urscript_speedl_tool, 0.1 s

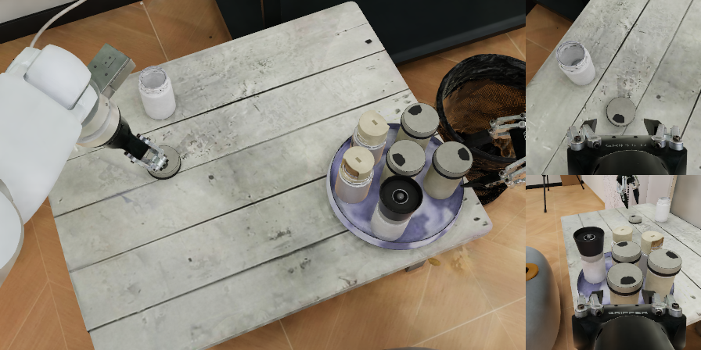R 301 862 457, -82 57 -5, -5 1 100, 60. L -181 886 495, 20 94 27, 79 1 -61, 73. Camera 1265, 0 89 46, 100 0 0

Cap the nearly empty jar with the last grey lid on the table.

speedl(in_tool([0.135, 0.084, -0.119, -0.36, -0.02, 0.23]), a=5) # right
rq_move(102) # right
speedl(in_tool([0.000, 0.000, 0.000, 0.00, 0.00, 0.00]), a=5) # left
rq_move(69) # left
